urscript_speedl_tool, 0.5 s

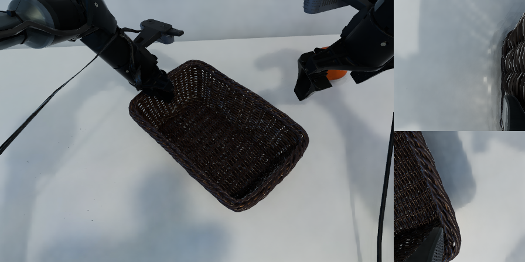R 195 326 275, -15 98 13, 93 9 36, 100. L -80 440 350, 44 90 3, 68 -31 -66, 13. Camera 506, -3 86 51, 100 3 0

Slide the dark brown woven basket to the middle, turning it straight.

speedl(in_tool([0.000, 0.000, 0.000, 0.00, 0.00, 0.00]), a=5) # right
rq_move(0) # right
speedl(in_tool([-0.023, -0.016, -0.042, 0.17, 0.17, -0.51]), a=5) # left
rq_move(255) # left
